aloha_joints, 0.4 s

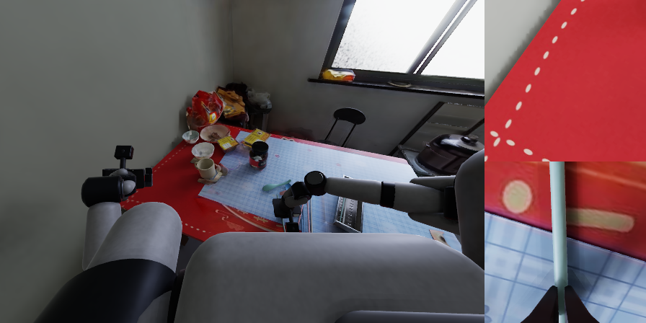R joints -35 52 -70 -110 -65 -32 -61, 341 -113 14, 0 -1 -100, -2 100 -1, 3. L joints 28 28 51 -147 21 74 -16, 410 468 200, 70 33 -63, 25 -94 -22, 89. Torso joints 650. Base. Camera 61 59 627, 71 1 -71, 1 -100 0
[0.496, 0.491, 0.882, -2.558, 0.365, 1.284, -0.275, 0.99, -0.606, 0.905, -1.216, -1.927, -1.137, -0.552, -1.060, 0.03, 0.650, 0.000, 0.000, 0.000]

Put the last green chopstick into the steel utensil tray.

[0.496, 0.491, 0.882, -2.558, 0.365, 1.284, -0.275, 0.99, -0.653, 0.944, -1.216, -2.005, -1.068, -0.552, -1.093, 0.00, 0.650, 0.000, 0.000, -0.001]
